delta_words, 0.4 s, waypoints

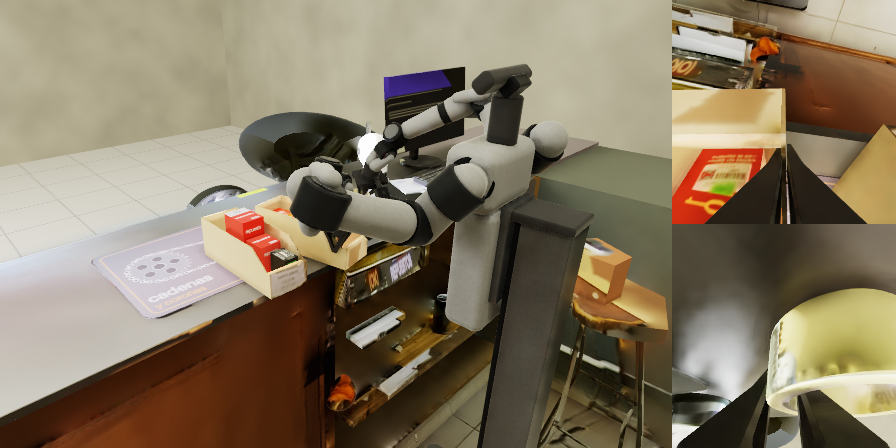R 93 582 1536, -19 90 38, -89 0 -45, 19. L -1 559 1101, -11 99 7, -57 0 -82, 3. Camera 615, 0 41 91, 100 0 0

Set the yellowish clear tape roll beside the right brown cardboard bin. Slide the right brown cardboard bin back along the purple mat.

R right 2 up 18 near 1 tipright 1 close 19 L left 8 up 1 away 14 cw 1 tipleft 1 close 3
